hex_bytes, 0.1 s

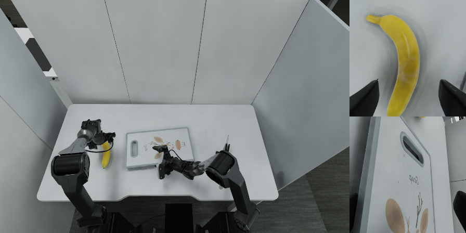R -79 986 434, -74 44 50, -10 -81 57, 99. L -353 957 487, -6 99 13, 93 0 38, 65. Camera 1050, 1 82 57, 100 -2 0

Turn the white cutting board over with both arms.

81D7C27DF8478008440007FA804860811804817566
